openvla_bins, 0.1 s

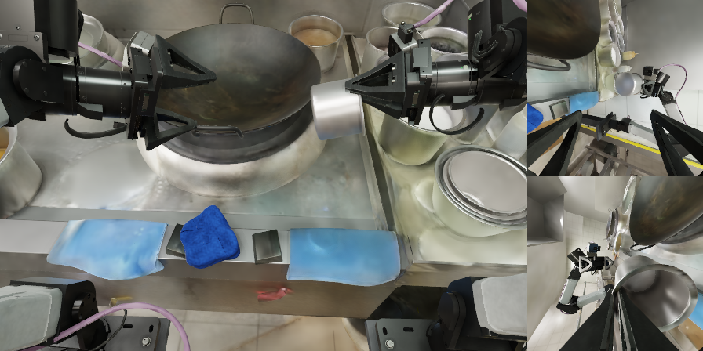R 129 -123 448, -95 -3 30, 26 42 87, 6. L -94 -103 443, 87 -3 50, 41 -53 -74, 89. Camera 667, 0 -62 -79

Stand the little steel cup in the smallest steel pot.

144 132 132 138 140 113 0 118 127 128 132 105 141 255
